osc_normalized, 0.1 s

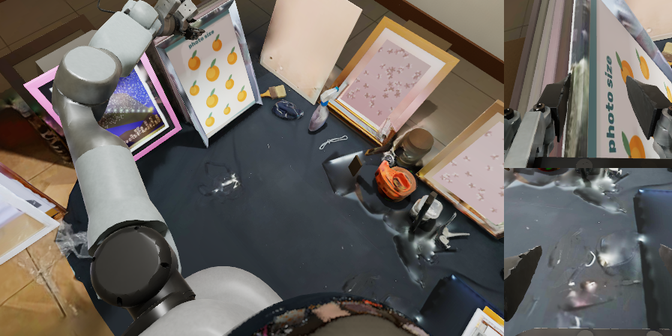R 303 -212 265, 81 11 -58, 15 -99 2, 92. L 538 869 456, 73 27 -63, 4 -94 -35, 47. Camera 79 64 1224, 28 32 -90, 75 -66 0

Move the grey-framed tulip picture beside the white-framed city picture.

[0.000, 0.000, 0.000, 0.000, 0.000, 0.000, -1.00, -0.006, 0.037, -0.010, 0.020, -0.002, 0.001, -0.09]
